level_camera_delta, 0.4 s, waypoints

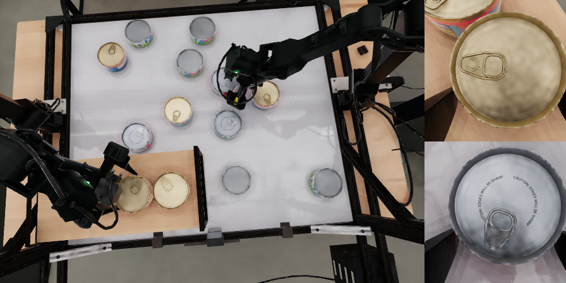R 61 769 323, -42 89 15, 33 0 94, 79. L -210 606 -5, 42 89 -19, -41 0 -91, 79. Camera 789, -1 98 18, 100 1 0

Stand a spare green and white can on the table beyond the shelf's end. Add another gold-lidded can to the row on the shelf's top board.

R529460456500485500489 L488463540500493500489
